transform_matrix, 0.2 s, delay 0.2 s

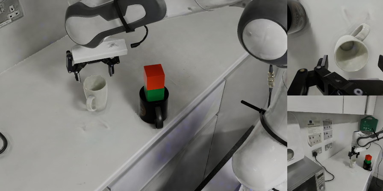R 532 77 128, -1 2 -100, 49 87 2, 88. Camera -89 538 839, 47 -51 -72, -73 -68 0
matrix: -0.870 0.494 -0.007 0.532 0.494 0.869 0.022 0.077 0.017 0.016 -1.000 0.128; gripper: 0.088

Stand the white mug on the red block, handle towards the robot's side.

matrix: -0.863 0.505 -0.006 0.538 0.505 0.863 0.001 0.076 0.005 -0.002 -1.000 0.124
